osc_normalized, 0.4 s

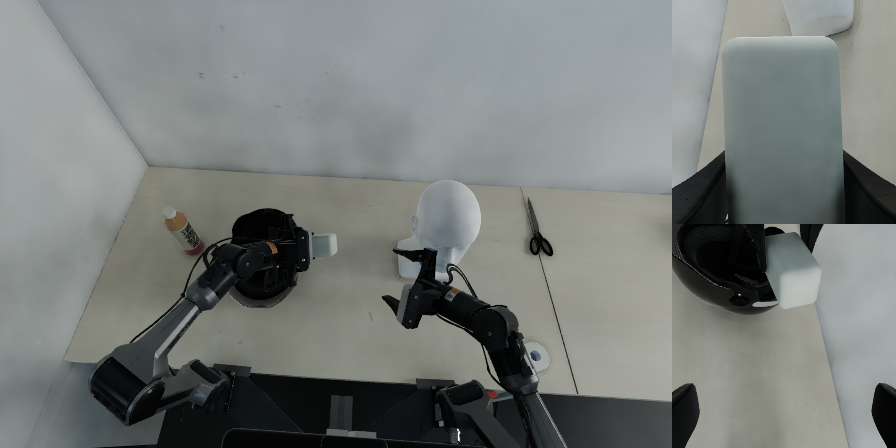R 210 -117 327, 56 66 -49, 75 -15 65, 98. L 300 77 266, 53 -54 -66, -81 -9 -58, 51. Camera -85 -1 1012, 52 2 -86, 6 -100 2

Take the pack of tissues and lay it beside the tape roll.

[0.091, 0.123, -0.044, -0.070, 0.003, 0.123, -1.00, -0.072, -0.184, -0.034, 0.057, -0.054, -0.212, 0.79]
